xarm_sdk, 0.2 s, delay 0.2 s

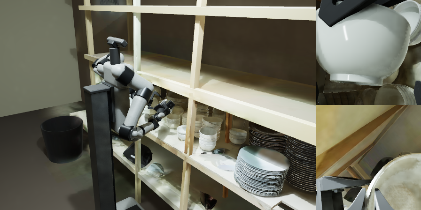R 354 17 265, 69 63 37, 67 -34 -66, 8. L 368 79 230, 53 -77 -35, -53 2 -85, 88. Camera -761 -1414 906, 56 75 -34, 80 -60 0
right.set_servo_cartesian([353.7, 16.6, 264.9, -60.8, -40.5, -67.4])
right.set_gripper_position(72)
left.set_servo_cartesian([367.6, 78.7, 230.4, -112.4, -23.7, -136.0])
left.set_gripper_position(830)

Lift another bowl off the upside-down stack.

right.set_servo_cartesian([406.5, -12.3, 262.6, -67.5, -54.5, -66.9])
right.set_gripper_position(0)
left.set_servo_cartesian([359.0, 133.4, 205.0, -122.3, -11.2, -133.2])
left.set_gripper_position(850)
